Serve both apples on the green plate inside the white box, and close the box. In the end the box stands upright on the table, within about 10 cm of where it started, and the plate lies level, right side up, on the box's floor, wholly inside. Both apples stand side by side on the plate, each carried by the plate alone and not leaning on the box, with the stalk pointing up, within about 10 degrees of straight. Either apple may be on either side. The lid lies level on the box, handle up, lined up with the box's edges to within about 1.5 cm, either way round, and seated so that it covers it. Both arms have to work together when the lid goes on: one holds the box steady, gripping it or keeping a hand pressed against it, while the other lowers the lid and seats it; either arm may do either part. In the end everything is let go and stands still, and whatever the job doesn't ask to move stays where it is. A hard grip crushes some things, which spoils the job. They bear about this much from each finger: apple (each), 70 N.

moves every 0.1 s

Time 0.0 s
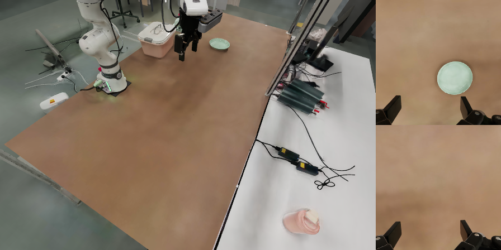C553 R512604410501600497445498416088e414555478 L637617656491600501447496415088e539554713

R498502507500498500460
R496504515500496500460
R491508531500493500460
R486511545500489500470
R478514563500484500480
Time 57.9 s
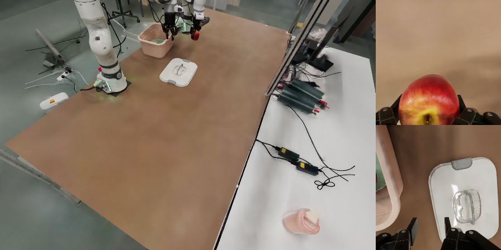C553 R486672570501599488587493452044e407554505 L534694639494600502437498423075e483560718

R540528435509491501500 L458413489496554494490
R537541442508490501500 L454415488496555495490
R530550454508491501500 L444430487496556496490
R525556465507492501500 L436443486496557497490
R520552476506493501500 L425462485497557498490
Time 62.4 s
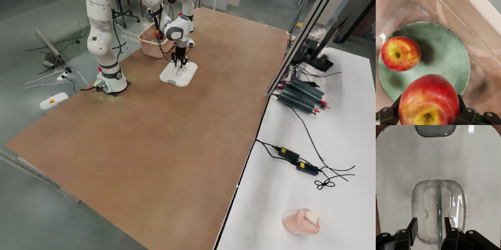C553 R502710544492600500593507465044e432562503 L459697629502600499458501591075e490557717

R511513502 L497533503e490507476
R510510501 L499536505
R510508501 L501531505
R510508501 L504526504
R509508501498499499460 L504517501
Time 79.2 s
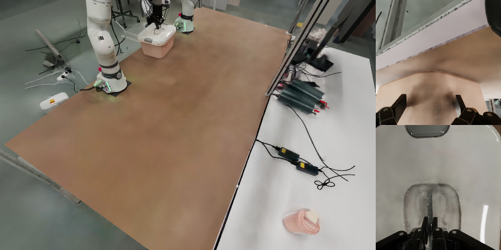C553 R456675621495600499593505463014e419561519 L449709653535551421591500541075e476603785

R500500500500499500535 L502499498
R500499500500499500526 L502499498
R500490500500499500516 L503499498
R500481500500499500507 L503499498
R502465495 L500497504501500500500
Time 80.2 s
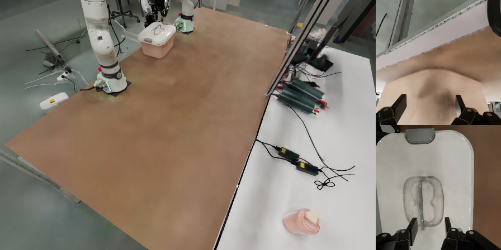C553 R462656615495600499593504464045e412557514 L445706656533553422591503541075e479600785

R503463464 L487487549512500502500
R499474471 L492491543511500501500
R495486478 L498496532509500500500
R492494484 L501498523508500499500
R491498487 L504499518506500498500
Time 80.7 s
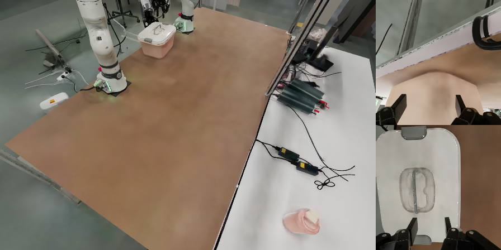C553 R465648609496600499593503464045e406555510 L441703665531559425591504541075e485593785

R491499489 L504499516506500498500
R492498490 L504499516505500498500
R492497490 L503499516505500498500
R494496491 L503499515505500498500
R496496493 L502499511504500499500
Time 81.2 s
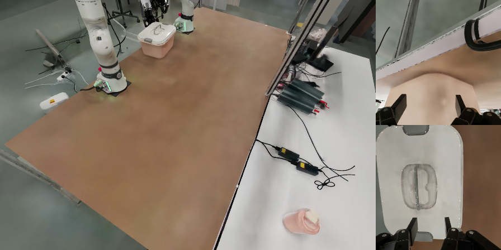C553 R463648607494600499593505464045e405554509 L442703667532561427591501541075e487590784

R498498495 L502500507
R499499498 L501500502
hold
R501501501 L499499497
R501501502 L499499496
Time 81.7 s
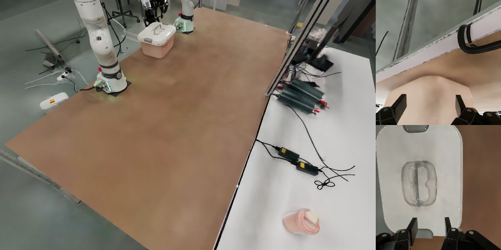C553 R462647606495600498593504464045e403554508 L443703669532563429591499541075e488588783

R501501502 L498499497
R501501503 L498499497
R500501503 L498499497
R500501503 L498499497
R500501503 L498499497
R500501503 L498499497
R500501503 L498499497
R500501503 L498500498
R500500503 L498500499
R501500503 L498501500
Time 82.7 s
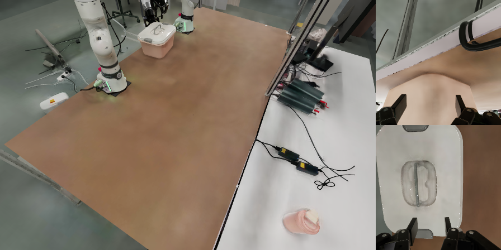C553 R462648606494600498593505464045e403554508 L443702668533562428591500541075e488589784

R501499503 L498501500
R501499502 L498501501
R500499502
hold
hold
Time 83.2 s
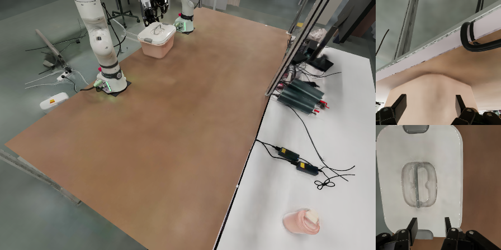C553 R462648607494600499593505464045e404554509 L442702668532562428591500541075e488589784

hold
hold
hold
hold
hold
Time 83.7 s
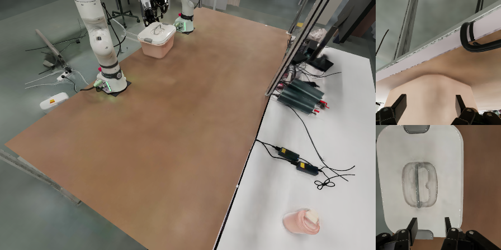C553 R462648607494600499593505464045e404554509 L442703668532562428591500541075e488589784

hold
hold
hold
hold
hold
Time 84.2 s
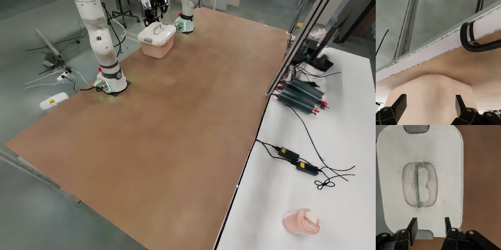C553 R462648607494600499593505464045e404554509 L442703669532562428591500541075e488589784

done
